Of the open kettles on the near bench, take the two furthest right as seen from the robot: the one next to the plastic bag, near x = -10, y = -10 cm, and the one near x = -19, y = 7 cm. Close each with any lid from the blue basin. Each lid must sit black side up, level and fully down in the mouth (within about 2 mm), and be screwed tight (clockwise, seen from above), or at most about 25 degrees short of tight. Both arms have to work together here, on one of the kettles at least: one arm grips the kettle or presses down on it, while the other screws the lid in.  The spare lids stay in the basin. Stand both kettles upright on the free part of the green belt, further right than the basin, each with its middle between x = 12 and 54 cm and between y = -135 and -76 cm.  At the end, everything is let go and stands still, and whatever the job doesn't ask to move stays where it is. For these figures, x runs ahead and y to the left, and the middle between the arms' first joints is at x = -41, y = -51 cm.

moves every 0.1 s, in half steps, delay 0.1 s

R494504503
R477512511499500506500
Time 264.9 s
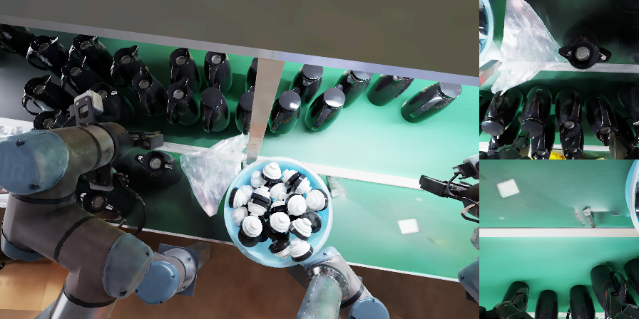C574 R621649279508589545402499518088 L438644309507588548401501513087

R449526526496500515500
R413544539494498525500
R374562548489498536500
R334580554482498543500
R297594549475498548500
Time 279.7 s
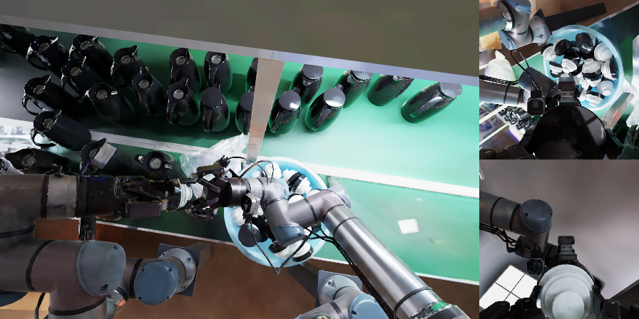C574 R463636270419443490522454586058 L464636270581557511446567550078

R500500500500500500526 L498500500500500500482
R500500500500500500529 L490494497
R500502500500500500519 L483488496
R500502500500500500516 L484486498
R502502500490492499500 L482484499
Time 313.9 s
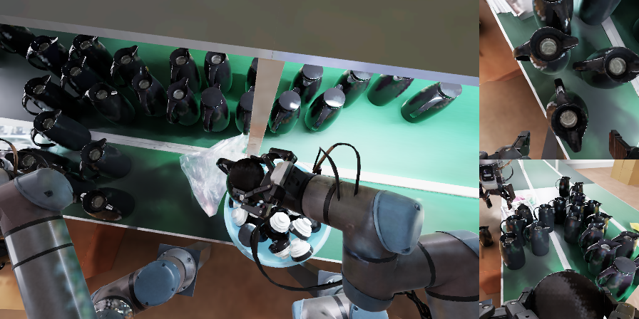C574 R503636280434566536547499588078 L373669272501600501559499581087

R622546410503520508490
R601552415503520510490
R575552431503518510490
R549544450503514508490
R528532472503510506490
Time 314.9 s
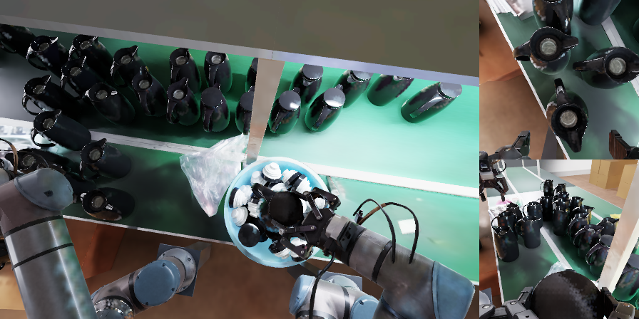C574 R523645264436561546558500581078 L373669272501600501559499581087

R502504502
hold
hold
hold
hold
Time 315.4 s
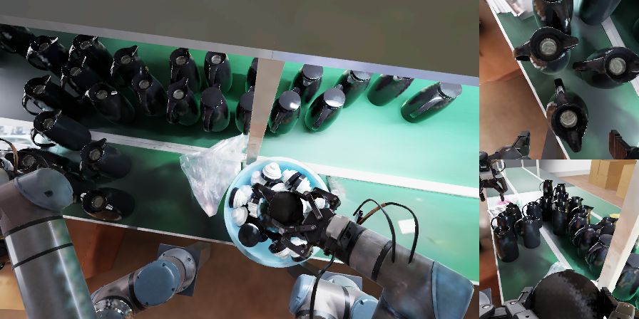C574 R523645264436561546558500581078 L373669272501600501559499581087

R508498511498504500490
R531496544498512498490
R570494593498524498490
R623492650497538496490
R680492700499552496490
R657494667500544498490
R705500691500554498490
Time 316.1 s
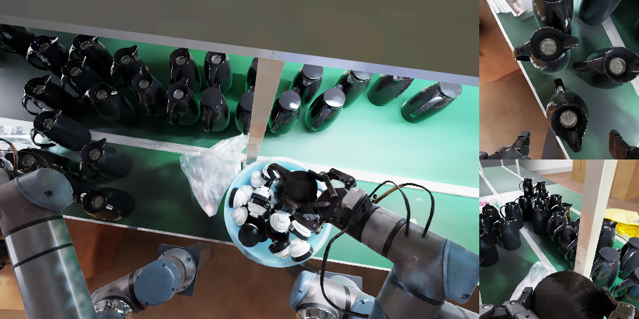C574 R535645280443563554569501572078 L373669272501600501559499581087

R659500639500542498490
R715508663500554498490
R669506621500542498490
R735516646500554498490
R685512609500542498490
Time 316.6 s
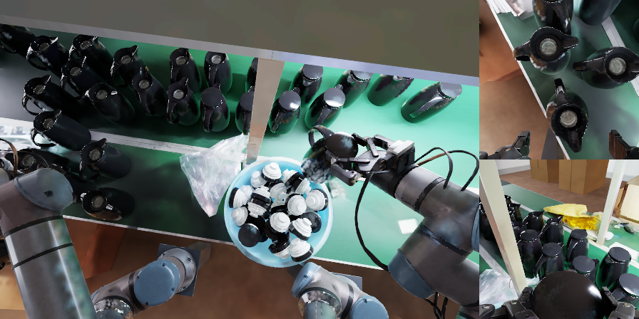C574 R563646304459563566585500553078 L373669272501600501559499581087

R750524624500554500490
R697518591502542500490
R757530598502554500490
R698524571502540500490
R749534571502550500490
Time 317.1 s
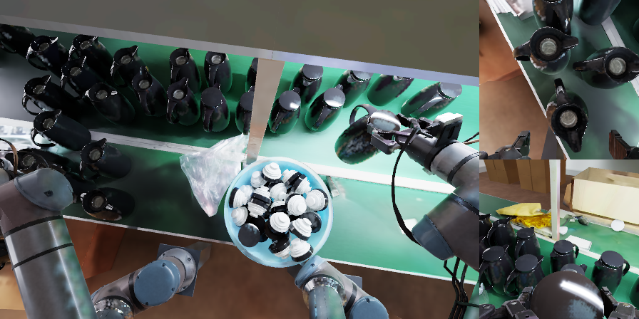C574 R596649321476563574595501530078 L373669272501600501559499581087

R778544561504554499490
R727536546502546500490
R735540535504546499490
R709538520504542499490
R674532513502534500490
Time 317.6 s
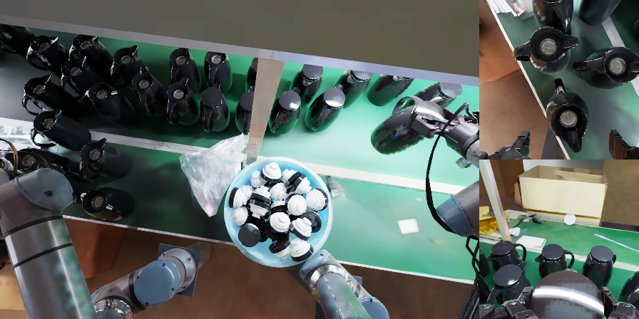C574 R631655329495562578600501506078 L373669272501600501559499581087

R624522506502524500490
R575512503502514500490
R541504502502508498490
R520500501
R510496501
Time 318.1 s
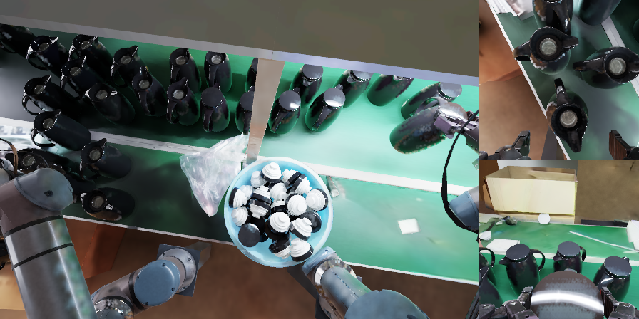C574 R649659330504562579600501494078 L373669272501600501559499581087

R506496501
R504496499
hold
hold
R503518504
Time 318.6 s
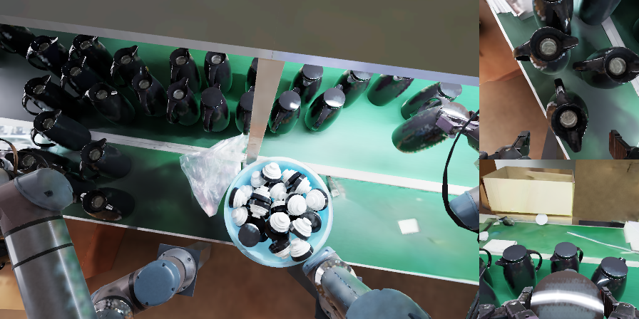C574 R650659330505561579600500493078 L373669272501600501559499581087

R507564509
R512628512
R509690509
R500726502
R489726494
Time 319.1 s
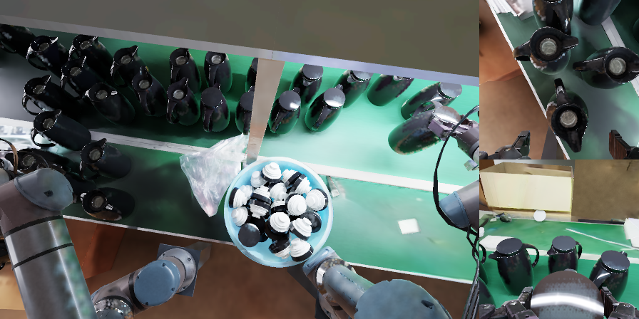C574 R652671332506561579600499493078 L373669272501600501559499581087

R482688488
R482630488
R484580490
R489542494
R491522495
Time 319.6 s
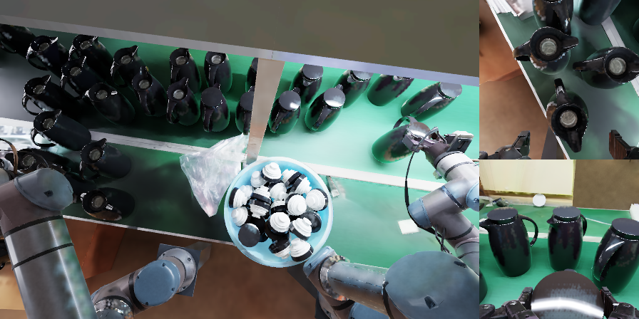C574 R651695331506561579600499493078 L373669272501600501559499581087

R493512497
R494508499
R496506499
R496504501
R498500500
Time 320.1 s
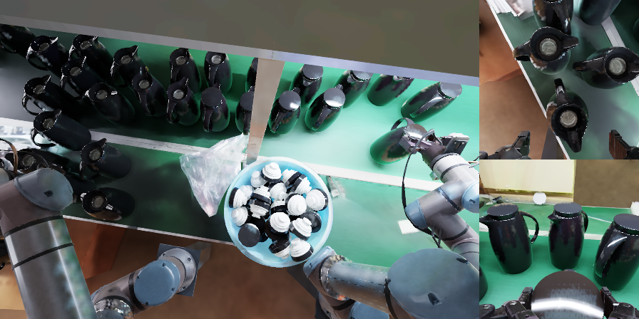C574 R650698330506561579600500493078 L373669272501600501559499581087

hold
hold
hold
hold
hold
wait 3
